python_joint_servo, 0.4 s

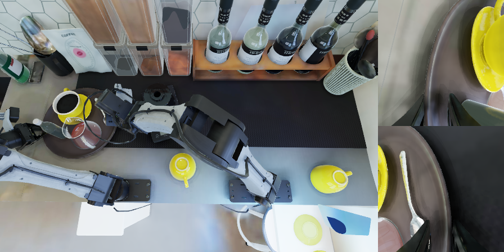R joints 63 130 87 -6 2 57, 262 276 20, 33 58 -75, 19 -82 -54, 24. L joints 73 130 88 -69 41 59, 205 526 17, 55 -44 -71, 18 -77 62, 22. Camera -10 -4 693, 33 1 -95, 1 -100 -1
right.servo_j([1.099, 2.261, 1.516, -0.099, 0.033, 0.999])
right.gripper.move(0.024)
left.servo_j([1.274, 2.269, 1.541, -1.198, 0.718, 1.021])
left.gripper.move(0.022)

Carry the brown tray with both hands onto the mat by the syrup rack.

right.servo_j([1.091, 2.268, 1.509, -0.087, 0.035, 1.000])
right.gripper.move(0.000)
left.servo_j([1.265, 2.253, 1.534, -1.143, 0.694, 1.016])
left.gripper.move(0.000)
